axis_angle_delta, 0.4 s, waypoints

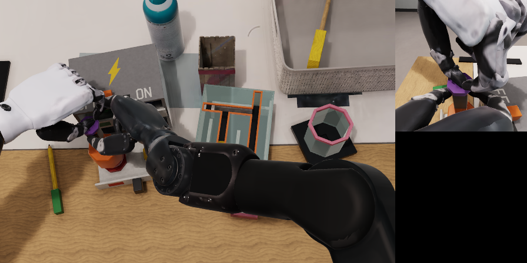R 490 222 162, -8 89 -45, 100 8 -1, 18, tips -16 95 167, -15 140 176, -33 104 137, -39 104 115, -53 104 115. L 494 208 196, -17 -45 -88, 67 -70 23, 4, tips 42 115 145, 40 151 143, 50 117 106, 63 116 91, 86 113 82. Camera 192 -1 876, 38 6 -92, 2 -100 -6

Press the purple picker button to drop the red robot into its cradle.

right position: -0.2 0.2 3.8; rotation: 0.24 -0.97 -0.01 0.3; gripper: 0.0; thumb: 0.0 -0.1 0.0; index: 0.0 0.1 0.0
left position: -0.4 1.1 6.1; rotation: 0.52 0.50 0.69 0.6; gripper: 0.3; thumb: 0.0 0.0 0.0; middle: 0.0 0.0 0.0; ring: 0.0 0.0 0.0
